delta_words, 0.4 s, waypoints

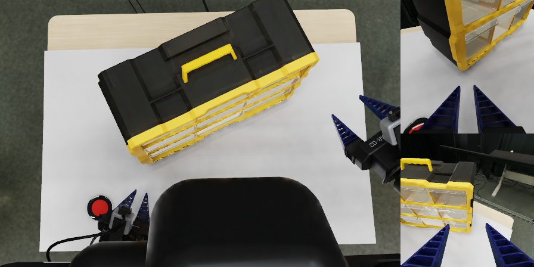R 273 893 193, -52 41 75, 82 0 57, 62. L -136 1136 46, 25 46 85, 96 1 -29, 24. Camera 1208, 0 99 16, 100 0 0

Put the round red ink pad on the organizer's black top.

R right 0 open 1 L left 63 up 16 near 30 tipnear 20 cw 2 tipleft 7 open 32
